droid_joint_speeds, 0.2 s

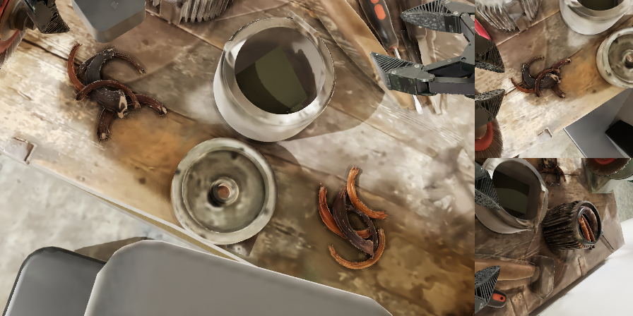R joints -27 -34 13 -110 2 58 78, 492 -149 144, 21 72 -66, 92 -37 -11, 72. L joints -64 64 -61 -128 -8 23 -96, 373 202 169, -4 -10 -99, -79 61 -3, 23. Camera 121 56 840, 23 -11 -97, 29 -94 17

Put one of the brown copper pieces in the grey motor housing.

[-0.36, -0.09, 0.40, 0.07, 0.13, 0.25, 0.15, 0.31, -0.31, 0.00, -0.49, -0.08, -0.17, -0.43, 0.03, 0.80]
